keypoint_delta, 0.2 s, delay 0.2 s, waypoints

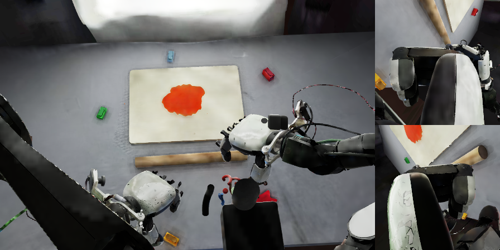R 120 947 366, -56 69 -45, 58 -6 -81, 62, tips 41 117 71, 43 30 78, 27 74 5, 42 71 -8, 54 69 -23. L -49 960 243, 22 96 -18, 43 7 90, 59, tips 1 -112 82, -1 -27 83, 20 -69 19, 39 -66 14, 58 -65 9. Camera 1013, 0 89 45, 100 0 0

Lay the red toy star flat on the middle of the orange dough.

R508504496507500470538499483t500499500i500501500 L512499473513498496495498491t500501500i500500500
